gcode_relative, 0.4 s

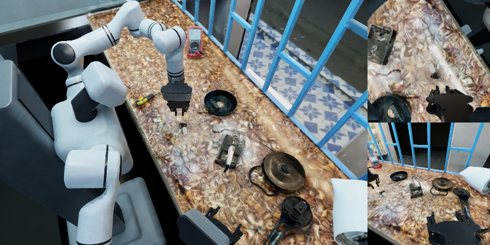R 238 -418 138, 74 30 -60, 39 -92 2, 62. L 314 32 50, 4 -4 -100, -85 52 -5, 24. Camera 72 -502 754, 27 54 -80, 90 -44 0

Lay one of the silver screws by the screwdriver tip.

T2 G91 G1 X-19.4 Y1.7 Z-1.2 A1.1 B1.1 C-4.3 S23.0
